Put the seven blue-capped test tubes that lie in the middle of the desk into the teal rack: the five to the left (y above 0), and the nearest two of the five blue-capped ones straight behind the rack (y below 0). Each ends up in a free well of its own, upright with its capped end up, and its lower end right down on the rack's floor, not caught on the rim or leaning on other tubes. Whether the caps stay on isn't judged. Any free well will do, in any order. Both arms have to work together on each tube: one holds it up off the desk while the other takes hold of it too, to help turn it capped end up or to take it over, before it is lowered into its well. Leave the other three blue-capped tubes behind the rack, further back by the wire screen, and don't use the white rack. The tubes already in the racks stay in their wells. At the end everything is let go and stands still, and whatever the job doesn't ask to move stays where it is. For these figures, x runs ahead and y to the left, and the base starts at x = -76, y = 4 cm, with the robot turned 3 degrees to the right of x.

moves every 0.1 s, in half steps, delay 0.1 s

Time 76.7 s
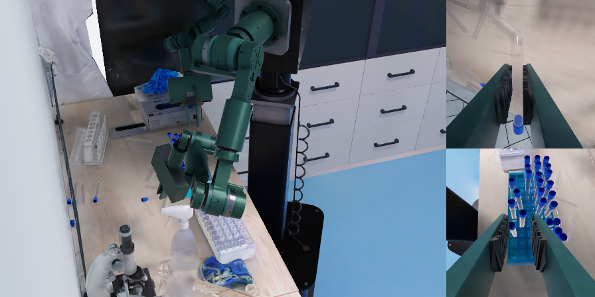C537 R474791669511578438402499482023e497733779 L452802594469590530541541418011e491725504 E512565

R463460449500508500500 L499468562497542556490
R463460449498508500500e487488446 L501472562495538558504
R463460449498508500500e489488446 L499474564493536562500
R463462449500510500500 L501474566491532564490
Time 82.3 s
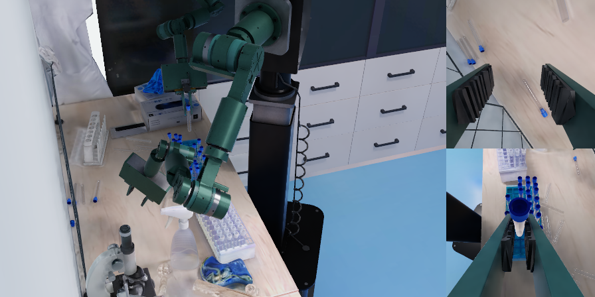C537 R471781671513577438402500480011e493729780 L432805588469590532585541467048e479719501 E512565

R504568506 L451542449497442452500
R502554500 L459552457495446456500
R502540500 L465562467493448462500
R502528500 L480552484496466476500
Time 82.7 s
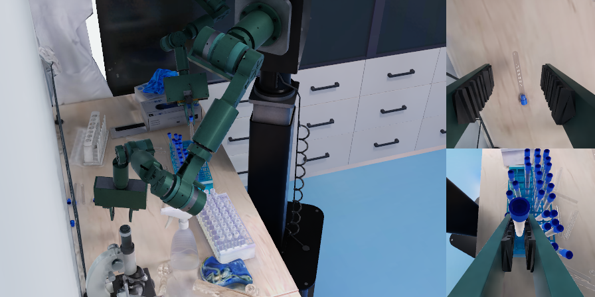C537 R472794674514578439403500477011e498733780 L422815576491598519599508507048e468719507 E512565

R500516498 L494536498498484490500
R500508498 L500518502498494496500
L500504502
hold
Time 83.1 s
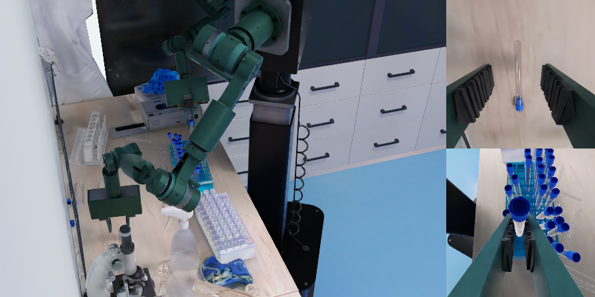C537 R472797674514578439403500478011e499734779 L420822575497599516598500517048e465723513 E512565

hold
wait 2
R500498500500498500504
hold
R498500500500500500490
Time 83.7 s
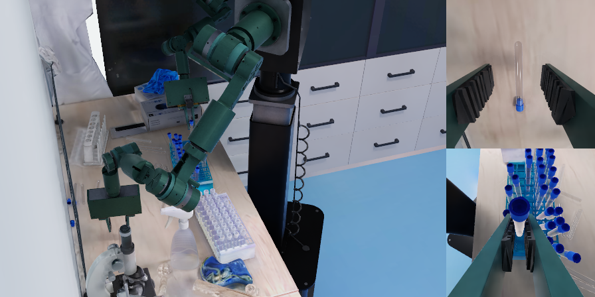C537 R472797674514578439403500477011e499734779 L420822575497599516598500518048e465723513 E512565

hold
R500500500500500500504
hold
R500500500500500500490
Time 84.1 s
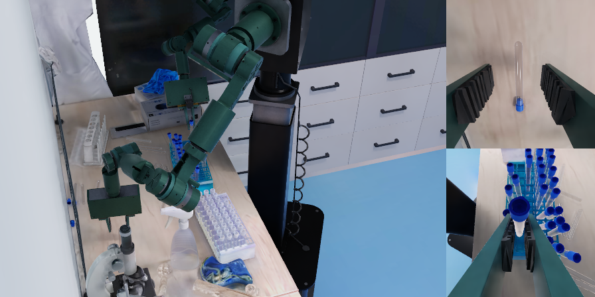C537 R472797674514578439403500477011e499734779 L420822575497599516598500518048e465723513 E512565

hold
R500504502500498502504 L500504500500500500477
R500508504 L500508500502498500477
R498522502498500502490 L502518500502498500486
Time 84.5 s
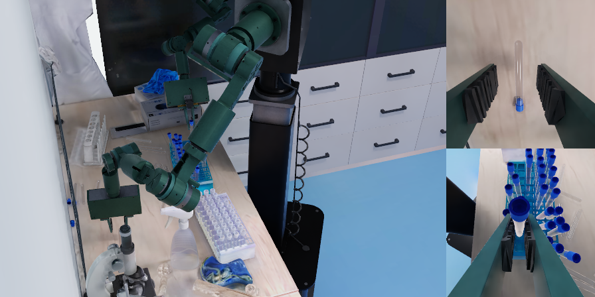C537 R472798674514578439403499476011e499734779 L420823575497599516598500518034e465723513 E512565

R498532502 L502526498
R500542500500500502504 L502530500
R500550498 L502534500500498500500
R502546500500500500490 L500528502
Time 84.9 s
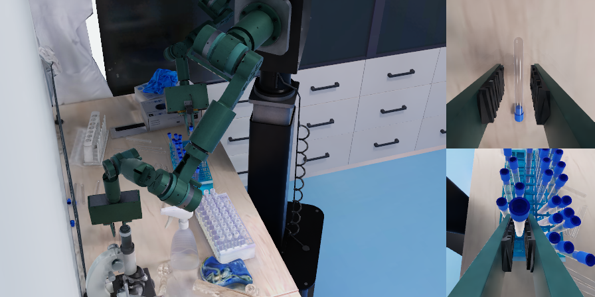C537 R472806675513578438403497476011e501736778 L420828575497598517598500520026e465725515 E512565

R502540500 L500520502
R500526498500500498504 L500514500
R500514498 L500508500
R500506498500502500490
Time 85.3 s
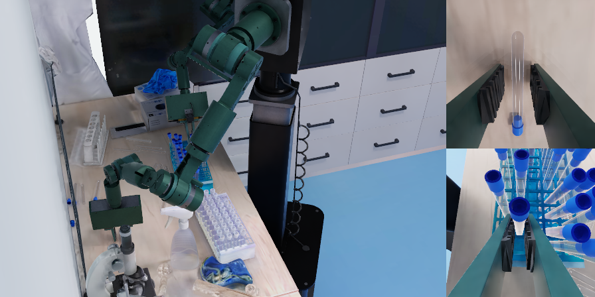C537 R472813675514578439403498476011e503737775 L420832575497599517598500520026e466727517 E512565

hold
R500500500500500500504
hold
R500500500500500500490
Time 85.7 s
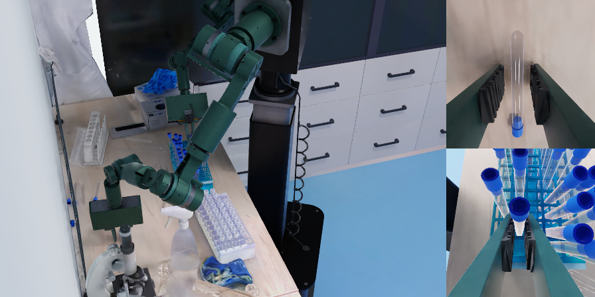C537 R472814675513578439403498476011e503737774 L420833575497599517598500520025e466727517 E512565

R500500500500500500514 L500500500500500500481
R500500500500500500512 L500500500500500500481
R500498500500500500507 L500500500500500500490
hold
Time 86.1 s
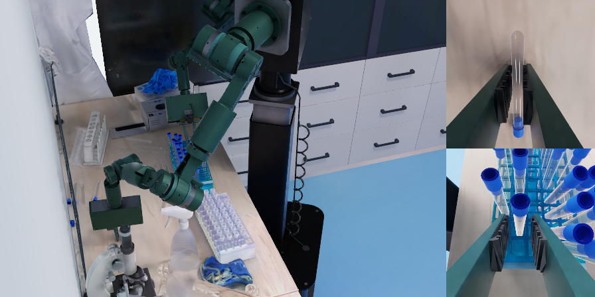C537 R472814675513578439403498476023e503737774 L420833575497599517598500520011e466727517 E512565

hold
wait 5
R498498504 L502486500
R498494508 L500470500
R496486518 L504440512504520516490
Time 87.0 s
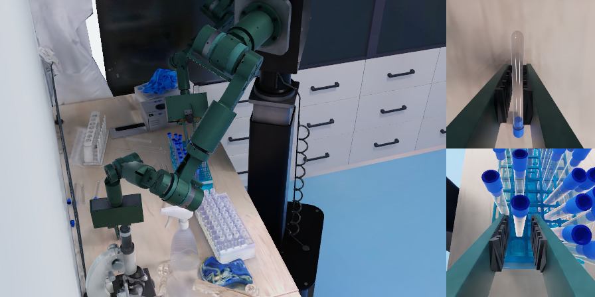C537 R472813675513578438403498476023e503737775 L420831576497598517598500520011e466726516 E512565

R495480526 L506416520509540530490
R495462522 L515422532507550536504
R496444514 L519434542505554542500
R494438502500502502500 L523444545501554546490
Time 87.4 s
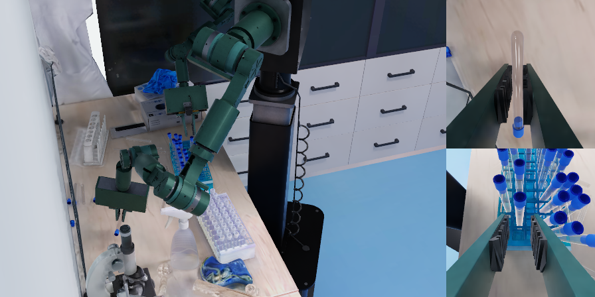C537 R471807679513578438403498477023e502736780 L422814582481595526597523490011e471720506 E512565

R494436490500504502500 L527454551499552548490
R487444476500504500500 L525460549495552550504
R481452462500506500500 L529464549491550550500
R477456453500508500500 L531468551487546552490
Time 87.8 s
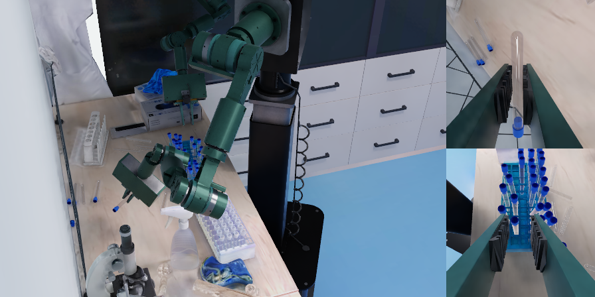C537 R469794676511577438402498480023e498733781 L426804593459584536570554454011e481721503 E512565

R477462451500508500500 L531470553485544554490
R477464447498508500500e489494448 L535474555483542554504
R475466445498508500500e491492446 L533476553481540554500
R477466445500508500500 L533478555477536557490
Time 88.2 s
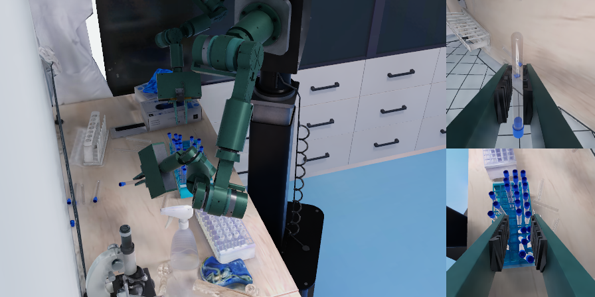C537 R464786665507577437401498486023e495731772 L433798605441567544524567430011e491727506 E512565

R477464447500508500500 L535480555475534559490
R477464447498506500500 L537480559473530557504
R477466447498506500500 L537480559471526559500
R479470452500506500500 L541478563471524561490
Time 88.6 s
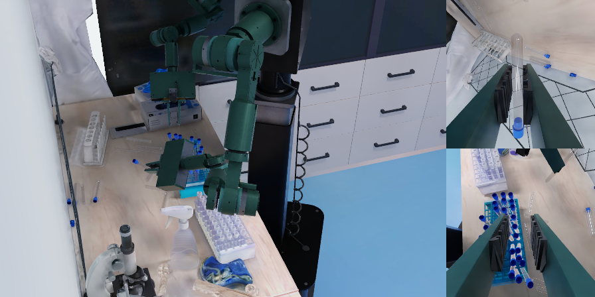C537 R459778653504577436400499492023e491727762 L441794617426547548478550417011e499734514 E512565

R481472458500506500500 L542478567469520561490
R485476466 L542478567469514555504e538538573
R487482474 L541478565473510549500e538534573
R492488482 L531484547483506534490
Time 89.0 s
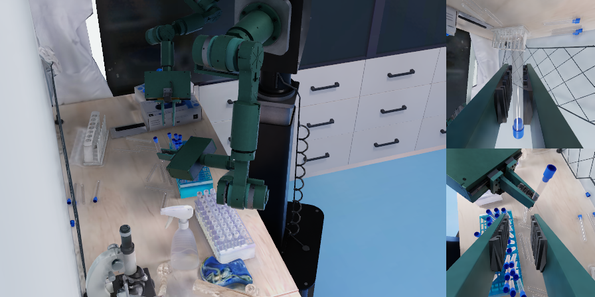C537 R455773645502577436400499496023e489723754 L450790630417525551451513414011e504743528 E512565

R496490488500502500500 L521490532488502520490
R498496494 L508494516494500510504
L502498504
L500498500500500500490
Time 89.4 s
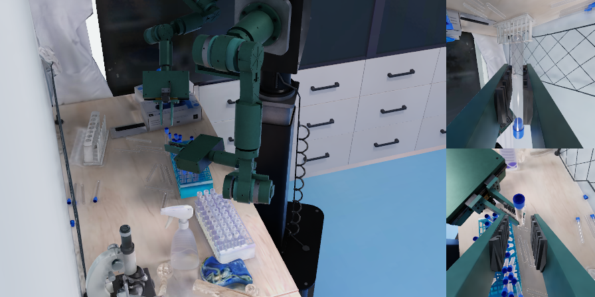C537 R454772643501577436400499496023e488721751 L454788637416517551448500414011e508746536 E512565

hold
L500500500500500500504
hold
L500500500500500500490
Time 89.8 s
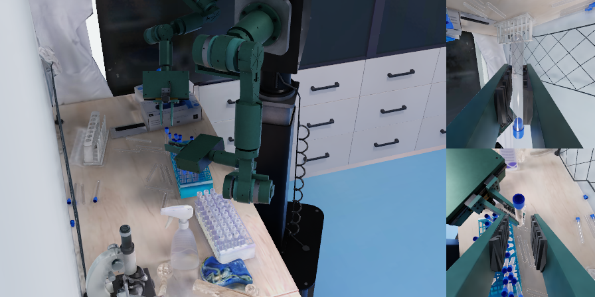C537 R454772643501577436400499496023e488721751 L454788637416517551448500414011e508746536 E512565

R500506496
R502512492 L500500500500500500504
R506522482498500498500
R505532472 L500500500500500500490
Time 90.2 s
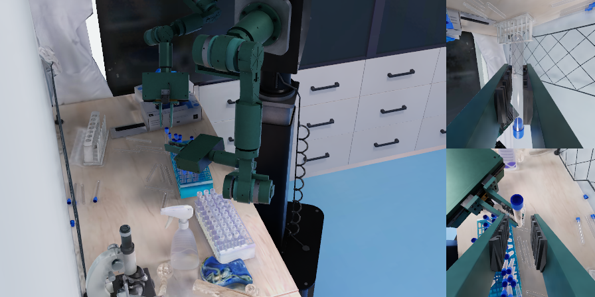C537 R454774642501577436400499497023e489721750 L454788637416517551448500414011e508746536 E512565

R505528476
R504518480 L500500498500500500504
R500508490
L500500500500500500490
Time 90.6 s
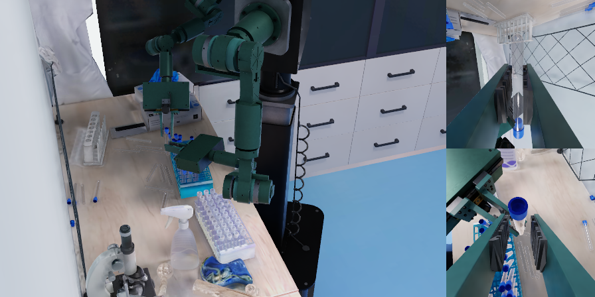C537 R455779637502576435400500497023e491721745 L454788637416517551448500414011e508746536 E512565

hold
L500498500500500500504
R500500500500500500484
R500500500500500500484 L500500500500500500490
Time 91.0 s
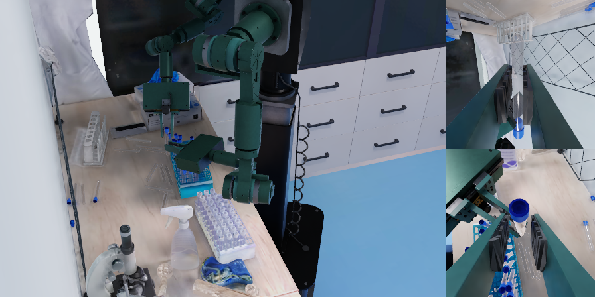C537 R455779637502576435400500497018e491721745 L454788637416517551448500414011e508746536 E512565

R500500500500500500493
L500500500500500500504
hold
L500500500500500500490
